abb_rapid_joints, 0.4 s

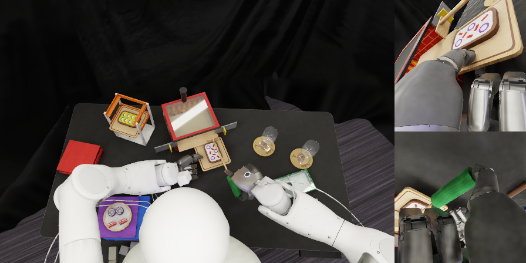R joints 70 -67 -2 119 -121 15 -15, 389 -144 111, 13 3 -99, -91 -40 -13, 80, tips -59 -53 202, -59 -148 199, -28 -76 99, -8 -78 93, 10 -84 81. L joints 85 -19 -42 76 69 -8 3, 518 -8 58, 48 -87 -7, -5 5 -100, 4, tips -38 93 193, -37 104 193, -19 77 101, 2 79 94, 20 86 84. Camera 63 -15 1165, 46 2 -89, 4 -100 -1
T_ROB_R: MoveAbsJ [69.6,-66.8,-2.2,119.3,-120.6,15.4,-14.8], vmax, fine, tool0;
T_ROB_R: g_MoveTo 79.6;
T_ROB_R: Set_thumb [-59.4,-52.7,202.1];
T_ROB_R: Set_index [-59.5,-147.8,198.7];
T_ROB_R: Set_middle [-27.8,-76.1,99.2];
T_ROB_R: Set_ring [-7.7,-78.0,92.5];
T_ROB_R: Set_little [10.1,-84.4,81.4];
T_ROB_L: MoveAbsJ [85.3,-19.2,-42.3,75.7,68.6,-8.2,3.1], vmax, fine, tool0;
T_ROB_L: g_MoveTo 3.8;
T_ROB_L: Set_thumb [-37.5,92.7,192.9];
T_ROB_L: Set_index [-37.1,103.9,192.9];
T_ROB_L: Set_middle [-18.6,77.3,100.8];
T_ROB_L: Set_ring [1.5,79.3,94.3];
T_ROB_L: Set_little [19.6,85.6,83.6];

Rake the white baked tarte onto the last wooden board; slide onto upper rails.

T_ROB_R: MoveAbsJ [73.6,-77.5,-1.2,112.5,-124.4,7.7,8.7], vmax, fine, tool0;
T_ROB_R: g_MoveTo 36.4;
T_ROB_R: Set_thumb [-59.5,-52.5,202.1];
T_ROB_R: Set_index [-59.4,-147.6,198.8];
T_ROB_R: Set_ring [-7.8,-78.1,92.5];
T_ROB_L: g_MoveTo 0.0;
T_ROB_L: Set_index [-37.3,104.7,193.4];
